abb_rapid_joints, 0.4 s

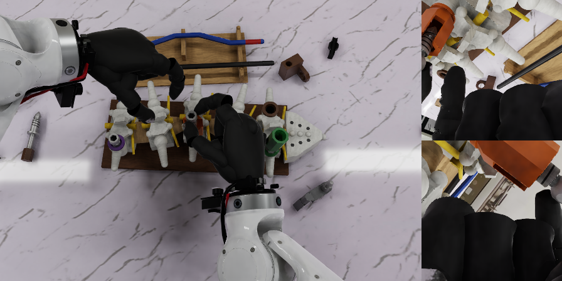R joints -96 -76 43 -90 -25 9 -47, 404 35 136, 51 86 0, -86 51 9, 15, tips -10 -131 204, -4 -148 196, -24 -125 103, -9 -127 94, 10 -120 89. L joints 68 -57 -64 -92 31 -31 -48, 422 90 149, -54 -43 -72, 78 -57 -26, 41, tips -14 133 200, -5 178 193, -15 136 94, 0 136 82, 16 127 79. Camera 151 -2 700, 35 2 -93, 0 -100 -2
T_ROB_R: MoveAbsJ [-96.4,-76.4,42.8,-90.5,-25.4,9.1,-46.7], vmax, fine, tool0;
T_ROB_R: g_MoveTo 14.6;
T_ROB_R: Set_thumb [-10.4,-131.1,204.4];
T_ROB_R: Set_index [-4.0,-148.0,195.8];
T_ROB_R: Set_middle [-24.2,-124.9,103.2];
T_ROB_R: Set_ring [-8.6,-126.9,94.0];
T_ROB_R: Set_little [9.7,-120.1,89.2];
T_ROB_L: MoveAbsJ [67.8,-56.6,-64.3,-91.7,31.5,-30.9,-48.5], vmax, fine, tool0;
T_ROB_L: g_MoveTo 41.3;
T_ROB_L: Set_thumb [-13.7,133.0,200.1];
T_ROB_L: Set_index [-5.3,177.7,193.2];
T_ROB_L: Set_middle [-14.9,135.8,93.9];
T_ROB_L: Set_ring [0.2,135.5,82.4];
T_ROB_L: Set_little [15.9,126.5,79.4];

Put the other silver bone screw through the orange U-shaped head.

T_ROB_R: MoveAbsJ [-96.3,-76.6,42.9,-89.7,-25.2,8.7,-46.7], vmax, fine, tool0;
T_ROB_R: g_MoveTo 30.5;
T_ROB_R: Set_thumb [-15.8,-124.7,207.4];
T_ROB_R: Set_index [-7.5,-154.7,200.2];
T_ROB_L: g_MoveTo 44.7;
T_ROB_L: Set_thumb [-12.9,133.7,199.8];
T_ROB_L: Set_index [-4.8,177.0,192.8];
